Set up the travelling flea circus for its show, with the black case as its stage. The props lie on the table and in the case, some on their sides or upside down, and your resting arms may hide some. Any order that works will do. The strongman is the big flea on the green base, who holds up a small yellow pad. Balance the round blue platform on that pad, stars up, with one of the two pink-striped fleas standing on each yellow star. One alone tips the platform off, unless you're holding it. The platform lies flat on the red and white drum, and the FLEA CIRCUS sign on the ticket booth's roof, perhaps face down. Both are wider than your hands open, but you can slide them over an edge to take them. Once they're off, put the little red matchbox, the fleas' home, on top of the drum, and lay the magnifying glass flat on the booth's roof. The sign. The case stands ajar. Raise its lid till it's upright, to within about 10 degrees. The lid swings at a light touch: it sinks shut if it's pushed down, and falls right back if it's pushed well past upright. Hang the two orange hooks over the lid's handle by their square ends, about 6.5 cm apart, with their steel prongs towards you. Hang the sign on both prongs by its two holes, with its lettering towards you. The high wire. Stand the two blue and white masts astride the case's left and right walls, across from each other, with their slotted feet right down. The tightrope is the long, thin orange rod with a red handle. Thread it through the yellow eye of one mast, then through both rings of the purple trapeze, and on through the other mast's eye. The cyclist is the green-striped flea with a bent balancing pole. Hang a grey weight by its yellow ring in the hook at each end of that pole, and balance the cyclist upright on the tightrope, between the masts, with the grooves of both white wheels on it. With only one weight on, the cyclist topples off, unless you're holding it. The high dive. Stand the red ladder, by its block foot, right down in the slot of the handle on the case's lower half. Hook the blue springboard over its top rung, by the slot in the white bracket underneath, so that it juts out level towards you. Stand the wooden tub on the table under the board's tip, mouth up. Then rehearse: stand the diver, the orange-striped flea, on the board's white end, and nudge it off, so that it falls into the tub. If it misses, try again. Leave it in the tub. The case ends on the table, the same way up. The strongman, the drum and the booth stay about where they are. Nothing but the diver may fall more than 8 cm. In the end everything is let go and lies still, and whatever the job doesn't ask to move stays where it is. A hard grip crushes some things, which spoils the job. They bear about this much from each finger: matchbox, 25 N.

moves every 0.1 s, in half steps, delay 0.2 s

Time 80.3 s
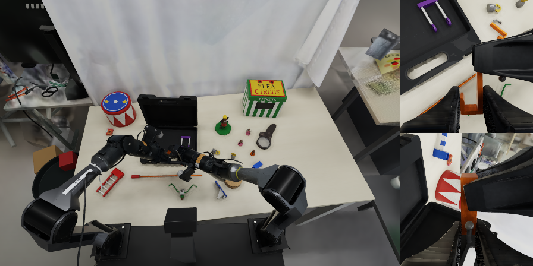C558 R470688350418525552465407489013 L465691343542587526582476448023

L500500500500500500510
L500500500500500500510
L500500500500500500505
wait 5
L498498500
hold
L494492498
L490484495
L483470489
L477458485
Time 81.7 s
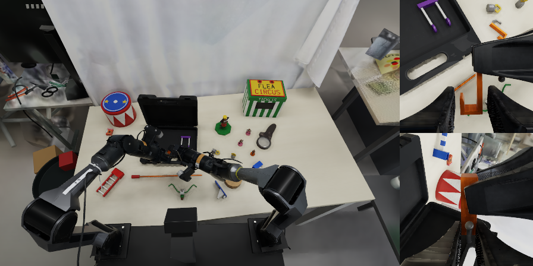C558 R470688350418525552465407489013 L465691343543587526582475448032

L459444482504494500500
L445436479506492502500
R500500504498502504490 L425454484512482505500
R500498508495506510490 L413476487516472507500
R500498508495506510490 L430494492512476507500
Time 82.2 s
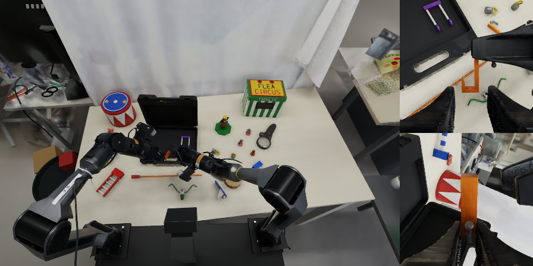C558 R470688350418525552465407489013 L460682340543586528582476449032

R501496516491510518490 L428508496514472509500
R501496522487514525490 L418512502518468509500
R501496522487514523490 L426512502518472507500
R503496524487516527490 L422512502520470509500
R500494528484518531490 L416512501522466509500
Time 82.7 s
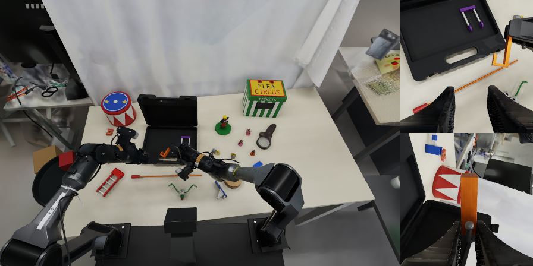C558 R469688353419519556473404495013 L445681339533584543591484462032

R501494524487514527490 L426510500518470507500
R501492526486516529490 L422510502520470507500
R500490528484518533490 L416510501522468509500
R501490524486516529490 L428510500520472509500
R501488526486516529490 L424510500520470509500
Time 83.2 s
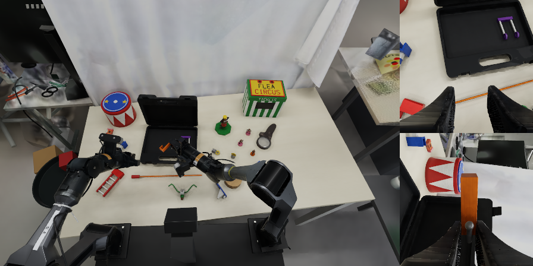C558 R470688358424511564491401506013 L431683339519579558598491480032

R500488530484518531490 L416510499522466509500
R501490526487516527490 L428508498518472507500
R502492528486518531490 L432506498518474507500
R502492532484520537490 L434506498518474507500
R502490536482522541490 L450504497514480507500
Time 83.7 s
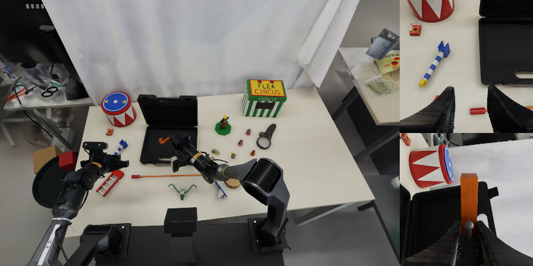C558 R469687364431504572511402516013 L416685339502572569600497500032

R502488538480524543490 L468502498510488507500
R502488538480524543490 L482498497506494504500
R504488538480524543490 L488500497504496502500
R504490540480524543490 L490500497
R504492540480524543490 L492500498
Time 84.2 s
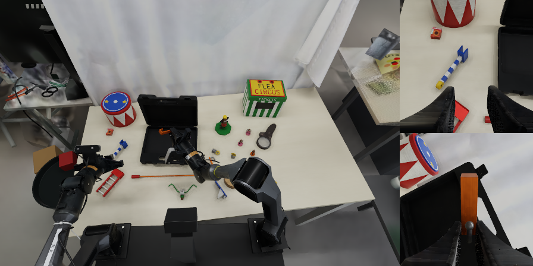C558 R469686371444497583540411524013 L410686339494568573600499509032

R504492538480524543490 L494500498
R504492538480524543490 L496500498
R504492538480524543490
R504492538480524543490
R504496536480524541490
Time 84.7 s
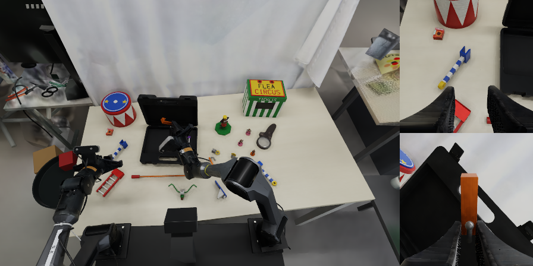C558 R470684380461495592568431525013 L409686339493567574599499511032

R502500536478522541490
R500502536476522541490
R498502536476520541490
R498502536476520539490
R498504536478520539490
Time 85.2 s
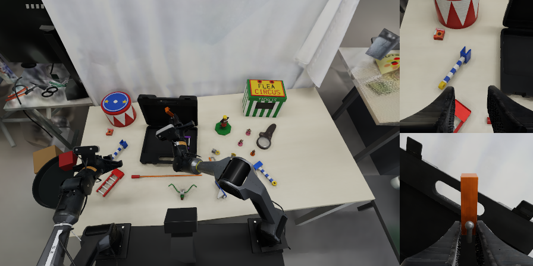C558 R471683388481499598589457517013 L409686339492567574599499511032

R499504524485514525490
R499504522485512523490
R497504524485510521490
R497502524487510521490
R495502516491506514490
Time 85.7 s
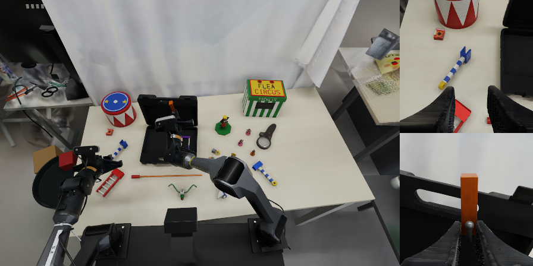C558 R471683394495507600598481506013 L409686339492567574599499511032

R497502516491504512490
R499500518491506512490
R499498522489506515490
R499500520491506512490
R499500518494504508490
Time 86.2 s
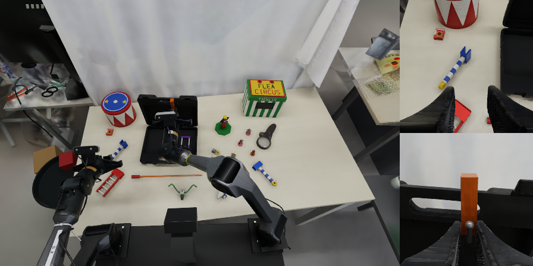C558 R471683396501514599600494500013 L409686339492567574599499511032

R499500514496502506490
R501500512
R501498510
R502498508
R500496508
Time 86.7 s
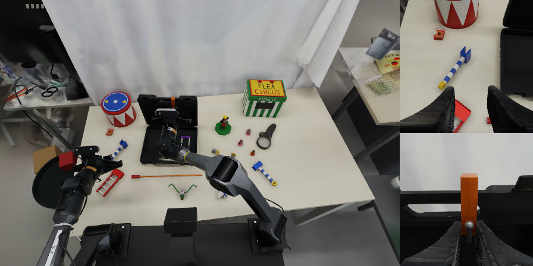C558 R471683398504518598600501496013 L409686339492567574599499511032

R500496508
R500498506
R498498504
hold
hold
hold
